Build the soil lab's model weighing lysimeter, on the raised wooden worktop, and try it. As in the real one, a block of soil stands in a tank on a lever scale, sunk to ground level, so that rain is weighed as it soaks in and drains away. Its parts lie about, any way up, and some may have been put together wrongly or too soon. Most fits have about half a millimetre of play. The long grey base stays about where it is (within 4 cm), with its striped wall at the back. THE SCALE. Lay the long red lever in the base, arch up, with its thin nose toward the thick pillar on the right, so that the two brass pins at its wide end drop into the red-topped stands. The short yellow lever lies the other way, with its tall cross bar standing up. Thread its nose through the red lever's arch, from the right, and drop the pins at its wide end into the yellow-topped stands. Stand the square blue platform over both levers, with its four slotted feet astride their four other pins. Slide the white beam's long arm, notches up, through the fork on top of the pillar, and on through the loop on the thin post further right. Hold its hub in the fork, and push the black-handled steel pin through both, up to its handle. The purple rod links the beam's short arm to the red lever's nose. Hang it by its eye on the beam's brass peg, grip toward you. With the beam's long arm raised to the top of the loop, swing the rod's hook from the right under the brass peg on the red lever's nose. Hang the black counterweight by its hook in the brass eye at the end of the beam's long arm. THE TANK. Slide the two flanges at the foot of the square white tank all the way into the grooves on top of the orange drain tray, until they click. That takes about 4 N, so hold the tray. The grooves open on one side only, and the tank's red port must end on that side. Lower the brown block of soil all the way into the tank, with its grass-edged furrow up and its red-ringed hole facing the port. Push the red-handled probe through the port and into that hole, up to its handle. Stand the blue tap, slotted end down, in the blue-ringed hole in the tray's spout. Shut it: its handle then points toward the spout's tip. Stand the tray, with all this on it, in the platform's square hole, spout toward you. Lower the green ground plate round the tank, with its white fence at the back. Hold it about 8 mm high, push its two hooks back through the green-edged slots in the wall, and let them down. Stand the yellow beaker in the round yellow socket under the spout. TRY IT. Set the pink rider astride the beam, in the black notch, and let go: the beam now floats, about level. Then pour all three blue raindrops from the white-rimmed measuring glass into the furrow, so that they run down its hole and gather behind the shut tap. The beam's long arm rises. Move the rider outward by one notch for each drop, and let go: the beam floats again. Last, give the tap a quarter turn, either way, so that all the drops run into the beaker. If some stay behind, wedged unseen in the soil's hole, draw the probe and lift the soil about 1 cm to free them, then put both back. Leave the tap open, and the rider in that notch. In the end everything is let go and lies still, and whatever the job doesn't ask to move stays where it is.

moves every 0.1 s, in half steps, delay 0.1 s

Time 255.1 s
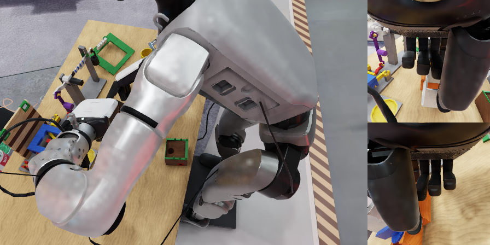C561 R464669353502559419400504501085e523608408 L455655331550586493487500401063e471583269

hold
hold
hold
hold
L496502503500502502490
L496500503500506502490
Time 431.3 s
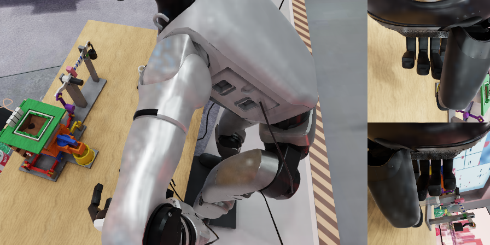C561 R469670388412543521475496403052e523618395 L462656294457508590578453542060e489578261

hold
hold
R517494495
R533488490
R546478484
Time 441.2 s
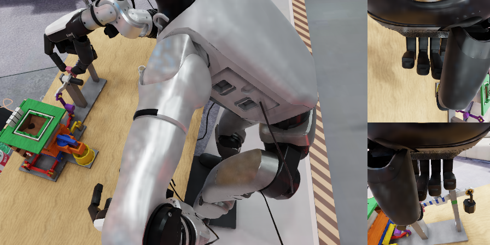C561 R426642371485590458406500534014e495620391 L462656294457508590578453542060e489578261

R500486500
R498480502
R498478500
R498476500
R498472502
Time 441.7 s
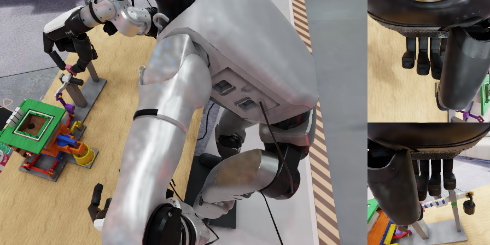C561 R426639371486590458406501534014e494620391 L462656294457508590578453542060e489578261

R498468502498502500492
R499468508
R501468516
R505476530497502505492
R504480534495502507492
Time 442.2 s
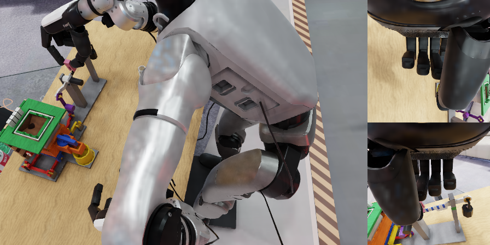C561 R427635373487590458406502534014e492618393 L462656294457508590578453542060e489578261

R504488524495500505492
R501488518495500505492
R501490520
R502492522497500505492
R501492520
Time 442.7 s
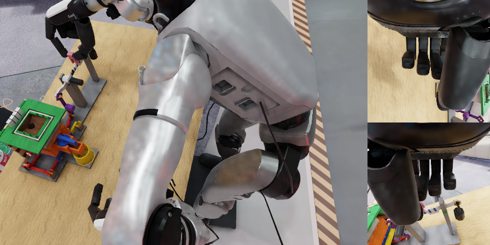C561 R429634378486588455406502534014e496618397 L462656294457508590578453542060e489578261

R500492514
R498494512
R500500512498500502492
R500504512
R500500510
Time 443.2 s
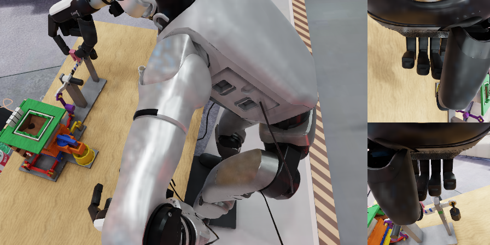C561 R429635379486587453406502533014e498617398 L462656294457508590578453542060e489578261

R497496507
R497494507
R497494507
R497494507
R497494507
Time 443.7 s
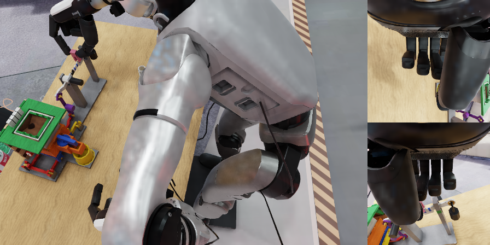C561 R429635380485587453406502533014e499618398 L462656294457508590578453542060e489578261

R499496504e503504493
Re503504493
hold
R499500504
hold
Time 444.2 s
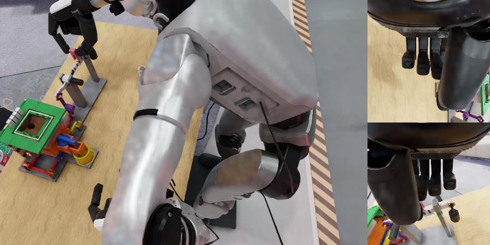C561 R429634380484587453406501533014e499618398 L462656294457508590578453542060e489578261

hold
hold
hold
R500504500
R500508500500500502492
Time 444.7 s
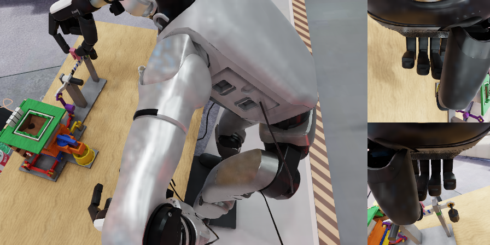C561 R429635381484587454406501534014e500618398 L462656294457508590578453542060e489578261

R500510500
R500510498501500504492
R499510496
R501512496501500504492
R501512496
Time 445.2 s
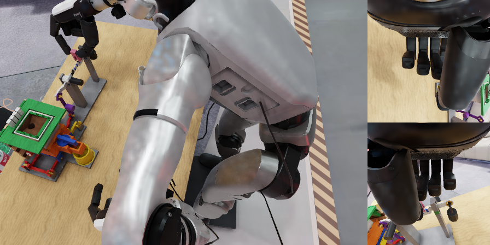C561 R429637381482587455406498535014e502619397 L462656294457508590578453542061e489578261

R501512496
R499510494
R501514494
R501514494496498501492
R501514494
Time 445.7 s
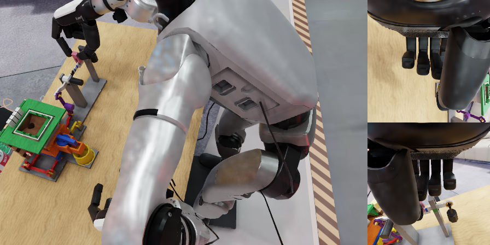C561 R429639381481587455406497535014e504620396 L462656294457508590578453542061e489578261

R501512496
R501512496
R501512496
R501512496
R501508496
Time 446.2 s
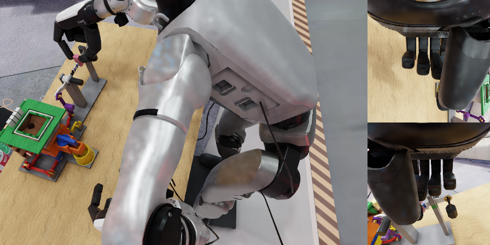C561 R429642381481587455406497535014e506620395 L462656294457508590578453542061e489578261

R501504496
R501502496
R501502496
R501502496
R501502496
hold
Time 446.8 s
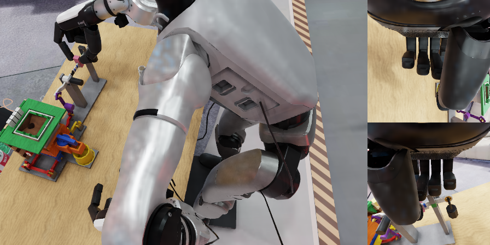C561 R429642381481587454406498534014e506620395 L462656294457508590578453542061e489578261

hold
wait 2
R500500500498500500533
R500500500498500500533
R500490502500500500519
R501480504502500500506
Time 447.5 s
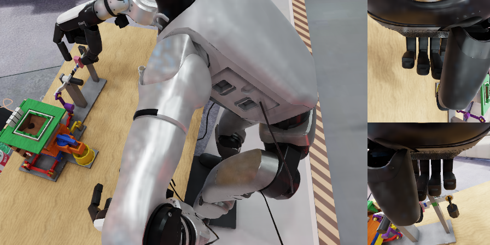C561 R429642380482586453406499534032e505620396 L462656294457508590578453542061e489579261

R501462504502500500505
R497448507502502502505
R507448529502502502507 L486492527502508512514
R517454554502502502506 L472484551506516521514
R514468546500500502505 L479486546505516517509
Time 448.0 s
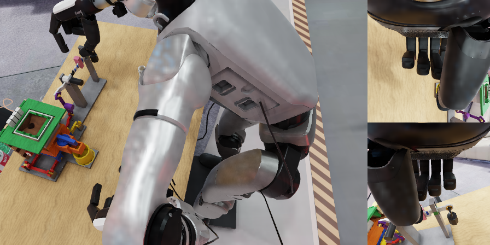C561 R430634385482587455406498535035e504618399 L460656297459505591581457539067e489580261

R514474548498498502507 L476484549505520519519
R520480560498500502507 L471482556506522523518
R515482554500500502506 L475488547505516519511
R513486553501500504507 L474486549505516519516
R517498556500500502507e533498503 L468484550506516521515
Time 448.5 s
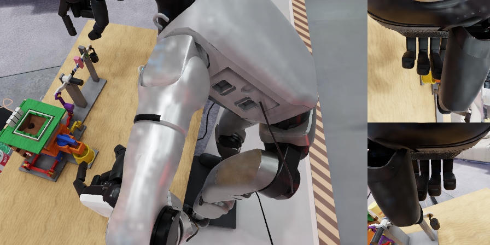C561 R434631395482587454406498534039e510615404 L454653307470497595590466527088e488583262

R516502546500502502506e528500499 L474488541505514517509
R511500543501502504506 L478494528502510510508
R513504540500500502506 L479498520501506506507
R517510540500500500505 L477498518501504506505
R509502527498500502505 L480496511
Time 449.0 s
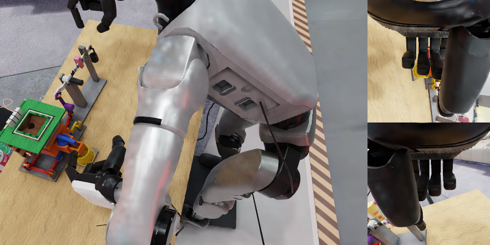C561 R438634404482587454406499534041e515614404 L449653314478493597594472519097e487586263

R508502523498500502506 L481496507
R508502521498500502506 L481496507
R510504523500500500505 L481496507
R507502519500502502505 L483494509
R507502519500502502505 L483494509
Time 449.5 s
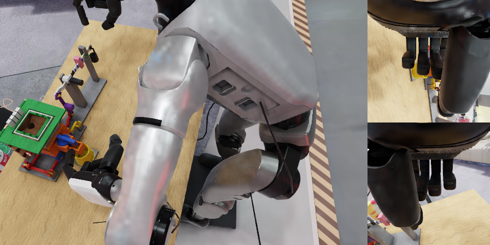C561 R440635408482587454406498534043e518614404 L448653314478494597594473519097e486587263

R507502519 L483494509
R507500519 L481494509
R504500513 L483492509
R504498510 L485492507
R501496506 L488492504
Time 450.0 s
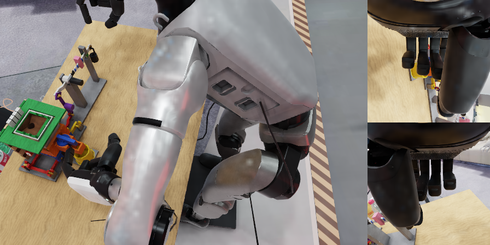C561 R441636410481587455406498534043e519613404 L447654315478494597594472519098e486587263

R501496504 L489490506
R501496504 L487490506
R501496504 L489490506
R501498504 L490492504
L494494503
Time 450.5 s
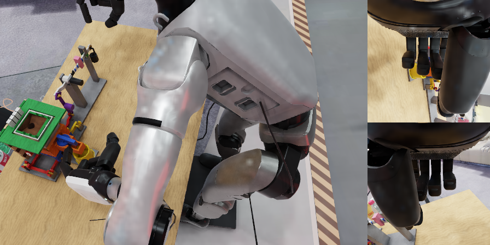C561 R441636410481587454406498535043e520613404 L446653315478493597594473519098e486587263

L496498503
hold
hold
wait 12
L503498506
L504498512
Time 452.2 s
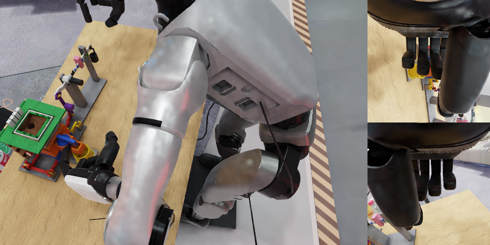C561 R441636411481587454406497535043e520613404 L445653316478493597594474520098e486588263

L504498513
L509496519
L509496519
L509496519
L509496519
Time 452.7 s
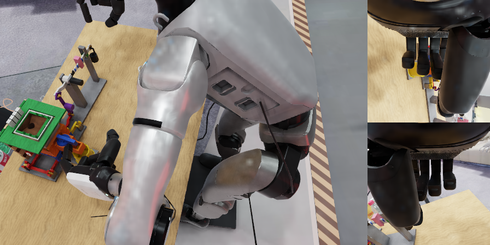C561 R441636411481587454406497535044e520613404 L446653318477493597594474520098e486588264

L509496519
L511494518
L510494521
L510494521
L509496519
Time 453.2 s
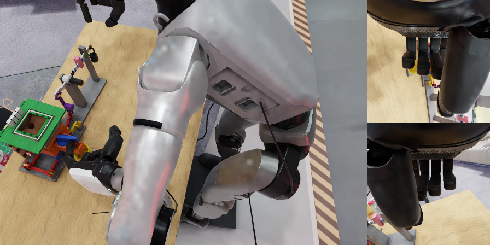C561 R441636411481587454406497535044e520613404 L447653320477493597594474520098e486589264

L508494521
L508494523
L508494521
L506494521
L504494522
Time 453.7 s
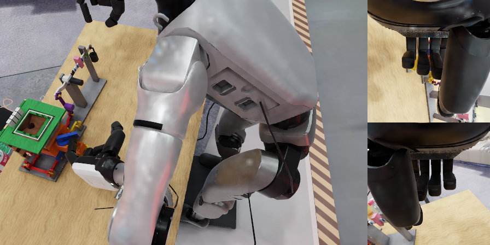C561 R441636411481587454406497535044e520613404 L447653323477493597594474521098e486590264

L503494520
L503494520
L500492522
L501492520
L501492518
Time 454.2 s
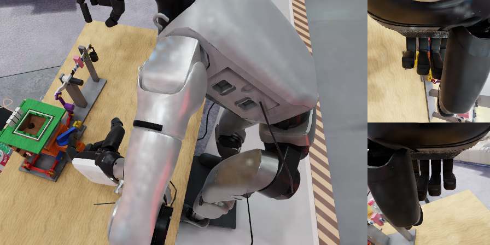C561 R441636411481587454406497535044e520613404 L447653326477493597594474520098e485591265

L499494516
L495492519
L495494519
L498494514
L500494510
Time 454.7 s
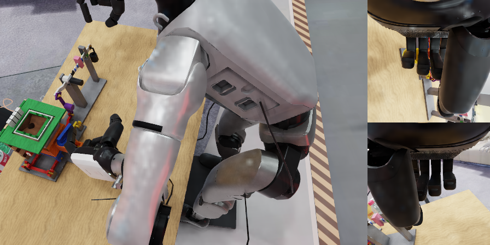C561 R441636411481587454406497535044e520613404 L446653328478493597595474519098e485592265

L501494506
L501494506
L501494504
L501494504
L501494504
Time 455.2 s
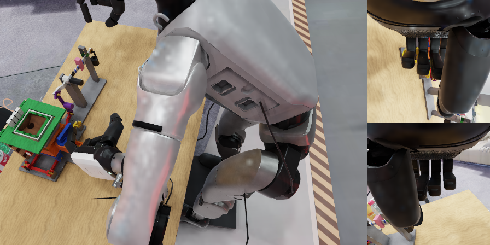C561 R441636411481587454406497535044e520613404 L446653329478493597595474519098e485592266

L501494504
L500496502
hold
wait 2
L519494493
L540490485
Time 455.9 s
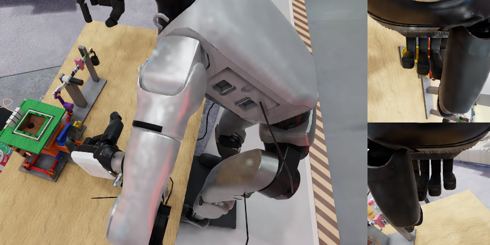C561 R441636411481587454406497535044e520613404 L446653328478493597594474520098e485591265

L556482468
L562478457
L547482464
L533486454
L526492439500502498500
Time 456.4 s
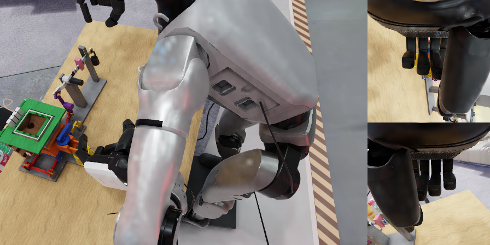C561 R441636411481587454406497535044e520613404 L455648321477491597595475520098e489587262

L525496433
L519498430
L512502425
L507506420
L504508440
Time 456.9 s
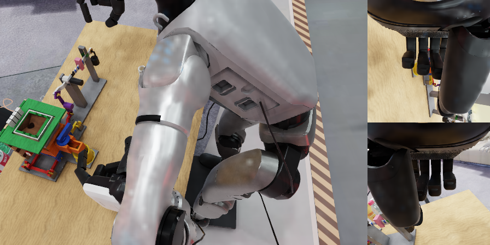C561 R441636411481587454406497535044e520613404 L458647307479490597595475518098e490583261

L506508448
L508510452495498497500
L510510450493498497500
L509512454493496497500
L510510462495498497500e518496497
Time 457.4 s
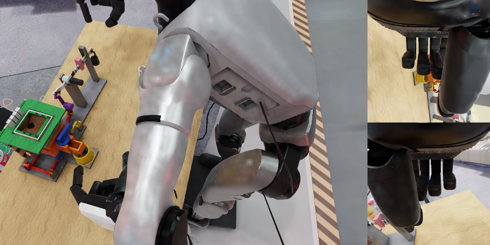C561 R441636411481587454406497535044e520613404 L458646299479490597595475518098e491583261

L508512464495498495500e520496497
L502508465493498497500
L497508470494498499500
L503510469494498499500
L505510471493498497500
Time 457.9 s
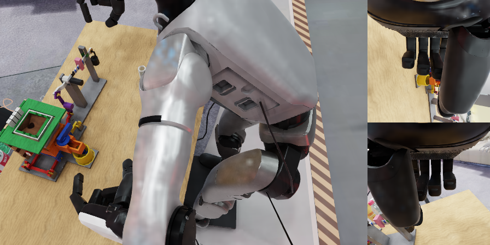C561 R441636411481587454406497535044e520613404 L458646295478489597595475518098e493583261

L508512476493498497500
L507512483493498495500
L508510485493498497500
L508510487493500497500
L510512486495500495500
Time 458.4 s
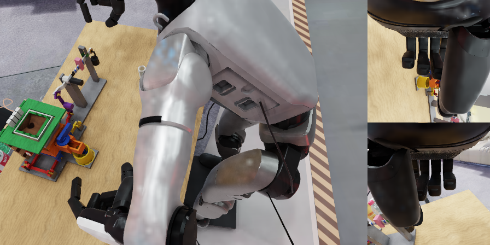C561 R441636411481587454406497535044e520613404 L458646293478490597595475519098e493583261

L509510490
L505506491
L501504494
L500502498
hold
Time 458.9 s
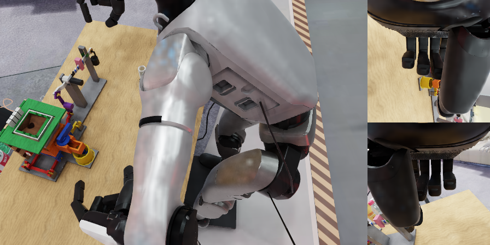C561 R441636411481587454406497535044e520613404 L459647292478492597594473519098e493583261

hold
hold
hold
hold
hold
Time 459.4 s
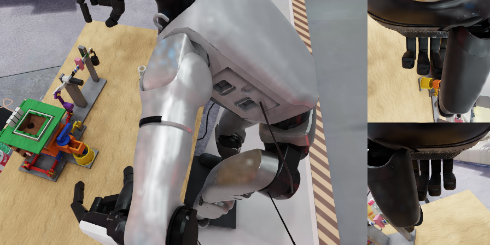C561 R441636411481587454406497535044e520613404 L459647292477492597594473520098e493583261

hold
hold
hold
hold
hold
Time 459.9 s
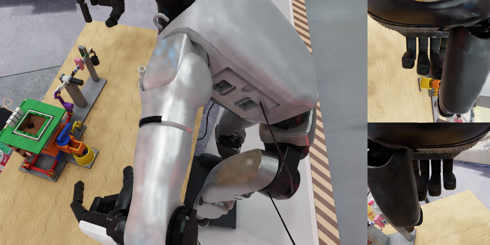C561 R441636411481587454406497535044e520613404 L459647292478492597594473520098e493583261

hold
hold
hold
hold
hold
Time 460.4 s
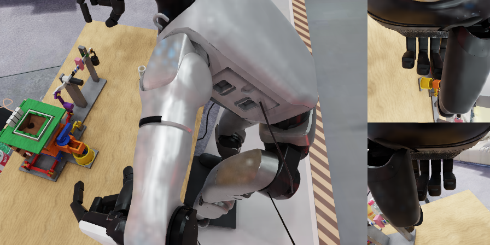C561 R441636411481587454406497535044e520613404 L459647292478492597594473520098e493583261

done
